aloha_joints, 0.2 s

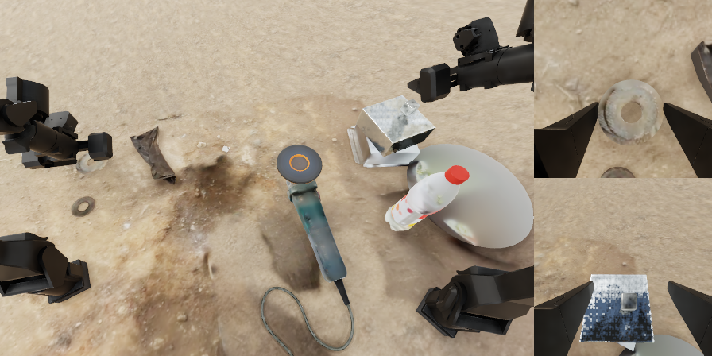R joints -55 94 79 -34 -24 -24, 443 -361 215, 65 34 -68, 46 -89 -1, 86. L joints 72 86 43 -28 0 0, 292 461 38, 31 8 -95, 25 -97 0, 73. Camera -36 -37 559, 51 4 -86, 7 -100 0
[1.255, 1.509, 0.758, -0.487, 0.003, 0.002, 0.85, -0.953, 1.633, 1.383, -0.590, -0.421, -0.414, 1.00]

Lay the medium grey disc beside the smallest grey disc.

[1.322, 1.433, 0.639, -0.444, 0.002, -0.001, 0.78, -0.953, 1.633, 1.383, -0.590, -0.421, -0.414, 1.00]
